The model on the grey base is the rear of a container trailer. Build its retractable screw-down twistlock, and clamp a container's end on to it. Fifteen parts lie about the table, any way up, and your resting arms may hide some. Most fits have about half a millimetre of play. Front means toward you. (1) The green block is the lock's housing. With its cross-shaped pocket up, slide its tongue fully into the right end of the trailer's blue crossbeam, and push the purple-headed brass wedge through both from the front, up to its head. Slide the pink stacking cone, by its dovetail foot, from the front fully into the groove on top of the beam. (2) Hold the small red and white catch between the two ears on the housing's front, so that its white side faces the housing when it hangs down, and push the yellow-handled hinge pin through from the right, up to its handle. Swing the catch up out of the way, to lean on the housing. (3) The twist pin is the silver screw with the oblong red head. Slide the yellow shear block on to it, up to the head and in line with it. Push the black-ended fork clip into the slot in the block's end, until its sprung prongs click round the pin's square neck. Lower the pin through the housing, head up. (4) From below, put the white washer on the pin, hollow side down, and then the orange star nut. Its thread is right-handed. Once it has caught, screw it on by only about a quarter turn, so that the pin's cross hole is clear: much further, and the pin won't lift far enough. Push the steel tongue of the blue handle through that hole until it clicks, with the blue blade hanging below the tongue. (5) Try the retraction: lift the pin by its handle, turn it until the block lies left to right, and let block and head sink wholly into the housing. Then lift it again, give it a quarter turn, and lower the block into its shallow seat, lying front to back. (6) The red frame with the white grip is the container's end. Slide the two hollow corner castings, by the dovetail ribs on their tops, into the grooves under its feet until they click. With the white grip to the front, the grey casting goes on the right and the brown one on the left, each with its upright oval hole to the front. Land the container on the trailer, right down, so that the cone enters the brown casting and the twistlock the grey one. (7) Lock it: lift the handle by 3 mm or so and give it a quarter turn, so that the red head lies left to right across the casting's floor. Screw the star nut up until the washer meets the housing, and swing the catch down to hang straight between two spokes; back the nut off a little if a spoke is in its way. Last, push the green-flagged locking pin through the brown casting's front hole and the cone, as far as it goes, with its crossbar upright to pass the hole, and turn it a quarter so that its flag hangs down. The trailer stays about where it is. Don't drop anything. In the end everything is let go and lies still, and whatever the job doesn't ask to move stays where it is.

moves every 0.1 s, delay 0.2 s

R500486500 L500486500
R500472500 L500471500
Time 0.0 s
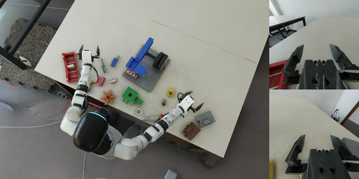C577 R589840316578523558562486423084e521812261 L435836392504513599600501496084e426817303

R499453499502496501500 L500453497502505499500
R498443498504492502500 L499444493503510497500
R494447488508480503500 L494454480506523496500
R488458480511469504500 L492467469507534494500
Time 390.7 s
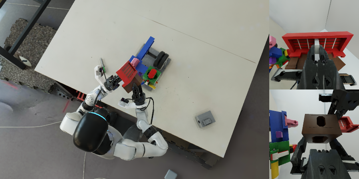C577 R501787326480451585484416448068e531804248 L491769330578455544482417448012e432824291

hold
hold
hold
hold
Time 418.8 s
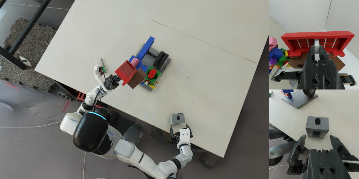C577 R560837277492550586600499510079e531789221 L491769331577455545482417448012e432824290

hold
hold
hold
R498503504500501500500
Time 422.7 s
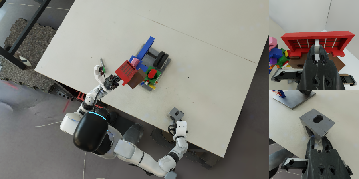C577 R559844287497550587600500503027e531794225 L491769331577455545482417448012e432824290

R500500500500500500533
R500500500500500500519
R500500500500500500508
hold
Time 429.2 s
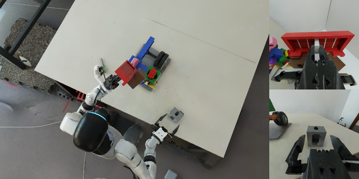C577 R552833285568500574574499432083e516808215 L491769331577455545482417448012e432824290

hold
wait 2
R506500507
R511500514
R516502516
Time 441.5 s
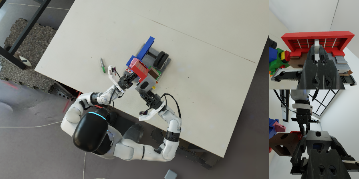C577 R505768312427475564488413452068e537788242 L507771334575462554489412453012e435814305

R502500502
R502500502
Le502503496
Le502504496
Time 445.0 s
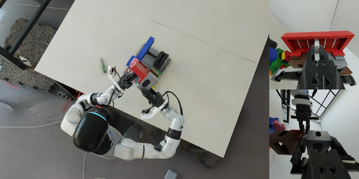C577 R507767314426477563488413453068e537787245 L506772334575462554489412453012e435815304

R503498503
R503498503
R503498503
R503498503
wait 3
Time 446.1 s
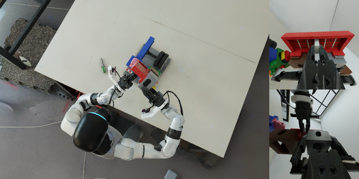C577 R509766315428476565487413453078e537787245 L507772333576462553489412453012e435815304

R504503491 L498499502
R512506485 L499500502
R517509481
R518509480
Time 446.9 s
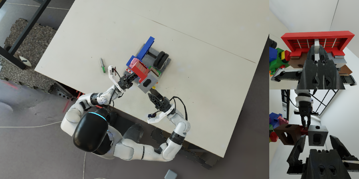C577 R516769309428475564488413452079e537787242 L507772334576462553489412453012e435815304

R498503498
R498503498
R498502498
R499501499
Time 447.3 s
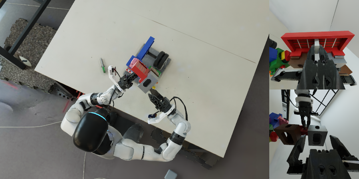C577 R516769309427475564488413452079e537787242 L507772334576462553489412453012e435815304

R499501499
hold
hold
hold
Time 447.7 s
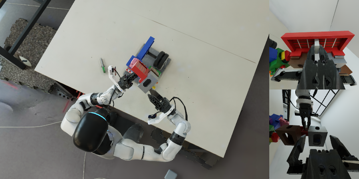C577 R515769308427476564488413453079e537787241 L507772334576462553489412453012e435815305

hold
R507506503498505502500 L505496507501498508490
R514512506496510505500 L509493514502496516490
R524522514492520504500 L513492521503492527490
R529526521489527502500 L514494525503488533490
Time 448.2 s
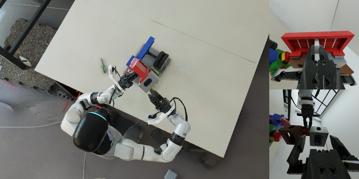C577 R517771309429476567487412455079e537787240 L508770335577465554494413451012e436812307

R526525523487528497500 L512497524506486536490
R522520521488525495500 L508502522508485536490
R512510513493515496500 L505508518511485536490
R506502506498507499500 L504510514513486536490
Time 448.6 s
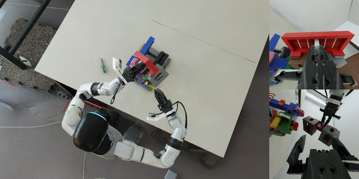C577 R526783316456492589473406478079e536789234 L513765343577491563537426444012e439796316

R502498501 L500512513516487535490e508475503
L497512513517486534490e508478501
L494513514519486534490
L492510514520486533490
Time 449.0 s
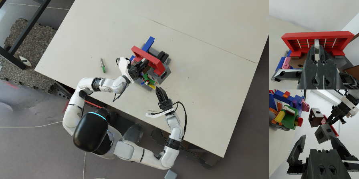C577 R528784318461494592471406481079e536788233 L514768345568509573570460440012e442785318

L491519513516488526490
L490524513511490518490
L492517510506493509490
L493506508503495503490
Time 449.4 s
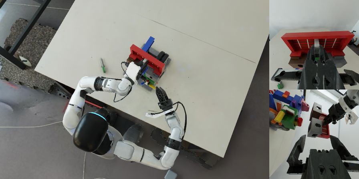C577 R528784317461494592471406481079e535788233 L513773347557513581582497443012e444780318

L494499507502496500490
L494499507501496500490
L494499507501496500490
L494499507501496500490
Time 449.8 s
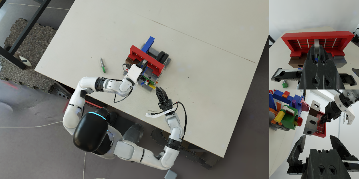C577 R528784317461494592471406481079e535788233 L513775347556513582582501443012e444781318

L495499506500496500490
L496499505
L498499503
hold
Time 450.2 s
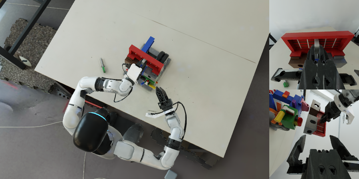C577 R528784317461494592471406481079e535788233 L512775348554513583584501446012e444781318

hold
hold
hold
L500501499501501499490
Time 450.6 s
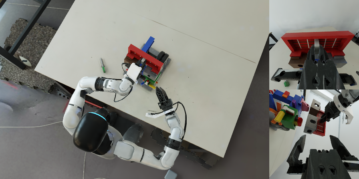C577 R528784317461494592471406481079e535788233 L512775349553513584585501447012e443781318

L500504499
L500505499
L500505500
L500506500
L500506500
L500506499
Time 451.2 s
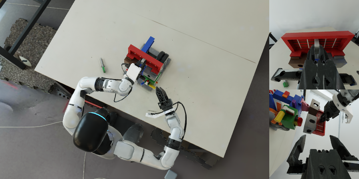C577 R528784317461494592471406481079e535788233 L512776349553512584584501446012e443782318

L500507499
L500508499500500501490
L500509499
L500507499
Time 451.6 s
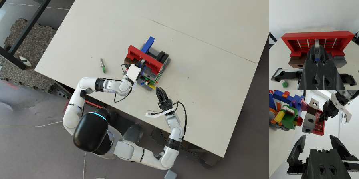C577 R528784317461494592471406481079e535788233 L511778349553512584584501446012e443783318

L501505499
L501503499
L501502499
L501502499
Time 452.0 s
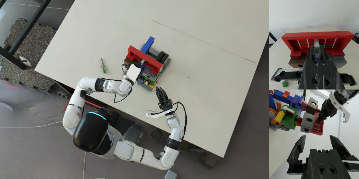C577 R528784317461494592471406481079e535788233 L511779349553513584584501447012e443784318

L501503499
L500502500
hold
hold
hold
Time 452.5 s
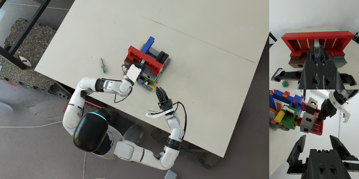C577 R528784317461494592471406481079e535788233 L512780349553513584584501446012e443784318

L500503500
L500506500
L500508500
L500507499
L500507499
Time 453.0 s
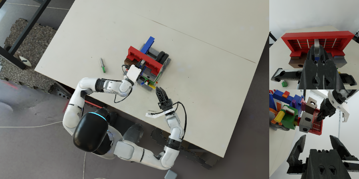C577 R528784317461494592471406481079e535788233 L512782349553513584584501446012e442785318

L500508500
L500506500
L500506500
L500507500
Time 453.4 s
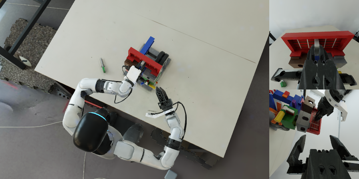C577 R528784317461494592471406481079e535788233 L512785349553513584584501446012e442787318

L500507500
L500506500
L500505500
L500504500
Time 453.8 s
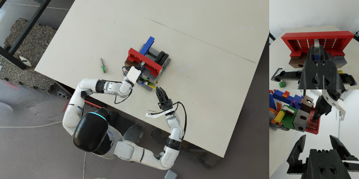C577 R528784317461494592471406481079e535788233 L512786349554513583584501446012e442788318

L500504500
L500505500
L500506500499500502490
L500509500498500503490
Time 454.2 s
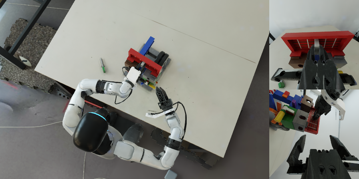C577 R528784317461494592471406481079e535788233 L512787349554512584584501446012e442789318

L499513500497500504490
L499512500497500503490
L499512500497500503490
L499511500498500503490
L500508500498500503490
L500505500499500502490
L500503500
L500502500
L500503500
L500503500
L500502500
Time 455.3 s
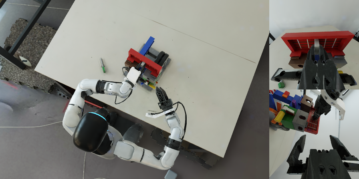C577 R528784317461494592471406481079e535788233 L512787349554512584584501446012e442789318

L500502500
L500503501
L500502501
L500502500
L500502500
L500502500
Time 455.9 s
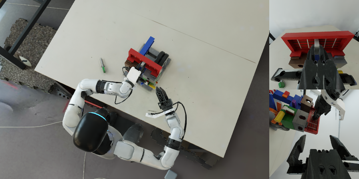C577 R528784317461494592471406481079e535788233 L512787349554512584584501446012e442789318

L500502500
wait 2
L500501500500500500514
L500500500500500500511
L501499500500500499508
L501497500
L496496492
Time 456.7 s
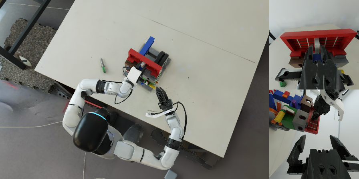C577 R528784317461494592471406481079e535788233 L512788349553514584584503446022e442789318

L491495485
L488495479
L487496479
L491496486
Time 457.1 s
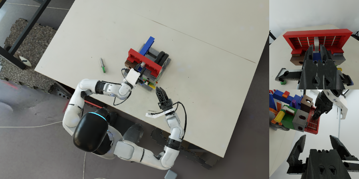C577 R528784317461494592471406481079e535788233 L510787346553513584584502446022e441789318

L495497494
L498498500
L498499501
hold
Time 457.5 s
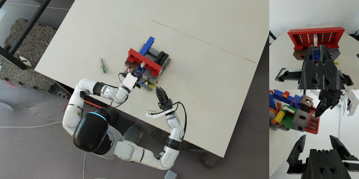C577 R528784317461494592471406481079e535788233 L507786341554513583584502446022e440790318

hold
hold
hold
hold
R492512502496499500460 L498490499504502497500
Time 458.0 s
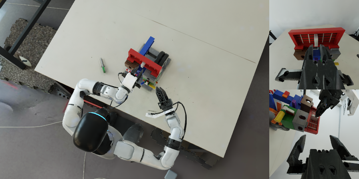C577 R528784317461494592471406481079e535789233 L507786341553513584584501446022e439789318

R483524505493499501460 L497479497508504494500
R472541508487499501460 L493462497516509490500
R466551509483499500479 L491451496522512488500
R464556511479501497492 L486456500529517494500
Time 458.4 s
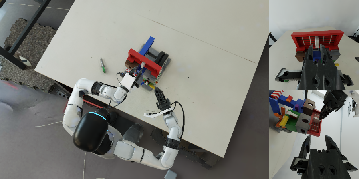C577 R524789318461498592472405486039e535790233 L506782341556507582583502444022e436789319

R465558513478503494500 L485467502532520502500
R468558518475506488500 L483484505533519511500
R472559521473509482500 L485496503532519517500
R478555520470511477500 L484505503531517521500
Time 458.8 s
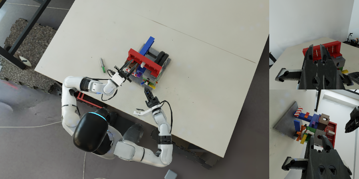C577 R513808323463522590469406511025e534797237 L500769344570480568571520432022e422785320

R484552516469512474500 L482508503531515524500
R491543511469514472500 L480511502530513525500
R496536508471515470500 L478512502529511526500
R504525505475517467500 L477514502529510527500
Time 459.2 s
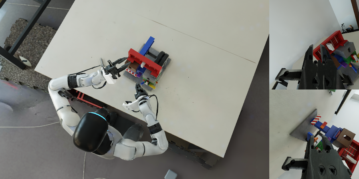C577 R504827331488564576449431550025e529804255 L492770346589481541543565437022e407780315

R508516503479518464500 L476514502529509528500
R512505501486517461500 L475513501529509528500
R514497499490516459500 L473514501528508529500
R515490497495515462500 L472515502528507529500
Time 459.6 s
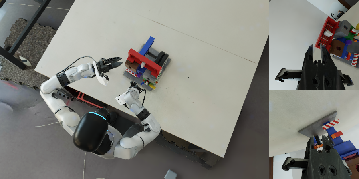C577 R504833332524579556441466574025e521801272 L484774346596497528515590458022e400776311

R519494489496517467500 L471515502527506530500
R518508484496514481500 L469515502527506530500
R516504491499508490500 L467515502526506531500
R509500498500503496500 L470513503522506528500
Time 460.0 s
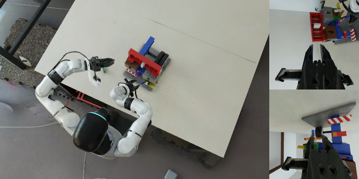C577 R506829333562564546444495583025e510783288 L474778346595523522478597492022e397772308

R503497502501500497500e491489504 L473511503519505525500
R501496503502499497500e491489504 L482507503511503515500
R501496503502499498500 L490504502505501506500
R501499502 L496501502
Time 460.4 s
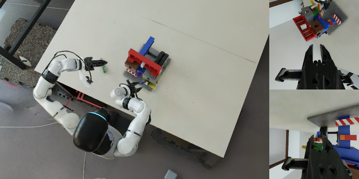C577 R509830331568561541449498586025e508781290 L464783346584548524447582522022e396769306

R500498503 L498499502
R499498503
R500498502
R500498501 L499500502
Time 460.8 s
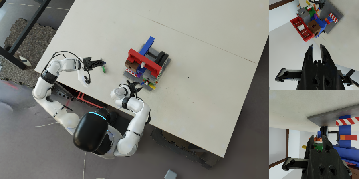C577 R509830331568561542448499586025e507780290 L464783346584549524446581523022e396768306

hold
hold
hold
hold
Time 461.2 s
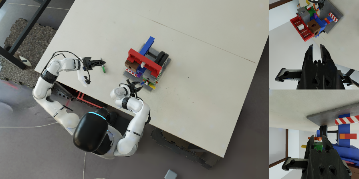C577 R509829331568560543448498585025e506779290 L463783346584549525446581523022e396768306

R504504503
R508508507
R511511508
R513511507e499502500
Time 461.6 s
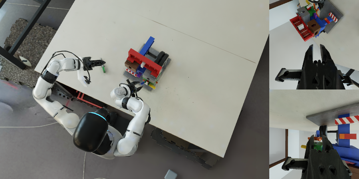C577 R509830332567560543448497585025e506780290 L463783347584549525446581522022e396769306

R511508505e497499501
R510507502
R506504501
R503502501
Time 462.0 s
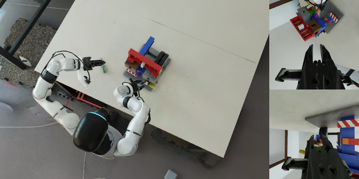C577 R513833334567560542448498585025e506781290 L463783347584548524446581522022e396769306

R501502499
R501502499
R501502499
R501502499
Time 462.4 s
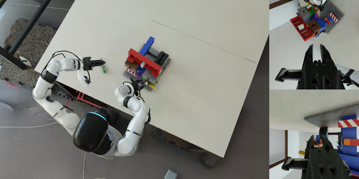C577 R514833335567560543448497585025e506781290 L463783346584548524446581522022e396769306

R501501499
hold
R500501499499501500474
R500501499499501500474
R501500500500501500488
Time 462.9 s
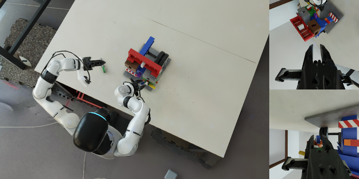C577 R514834335568560543448498585012e506781290 L463783346584548524446581522022e396769306

R500500500500500500491
R500500500500500500491
R500500500500500501491
hold
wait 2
